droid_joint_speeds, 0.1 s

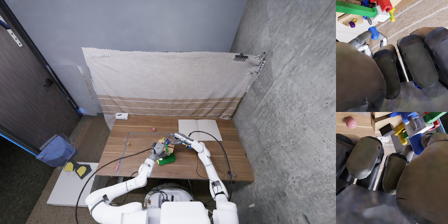R joints -33 -19 -18 -81 -14 22 36, 590 43 231, -18 89 -42, -98 -21 -3, 15, tips -11 -155 232, -8 -174 232, 4 -138 136, 28 -137 128, 36 -151 114. L joints 34 68 56 -152 47 50 -16, 498 77 265, 39 -22 -90, 92 3 39, 91, tips -68 119 222, -69 224 220, -24 140 124, -1 144 121, 16 150 113. Camera -42 73 1317, 67 -2 -74, -2 -100 1

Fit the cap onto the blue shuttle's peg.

[-0.02, 0.02, -0.02, -0.04, -0.01, -0.12, 0.04, 1.00, 0.000, 0.000, 0.000, 0.000, 0.000, 0.000, 0.000, 0.000, 0.000, 0.000, 0.000, 0.000, 0.000, 0.000, 0.000, 0.00, 0.00, 0.00, 0.00, 0.00, 0.00, 0.00, 0.02, 0.000, 0.000, 0.000, 0.000, 0.000, 0.000, 0.000, 0.000, 0.000, 0.000, 0.000, 0.000, 0.000, 0.000, 0.000]
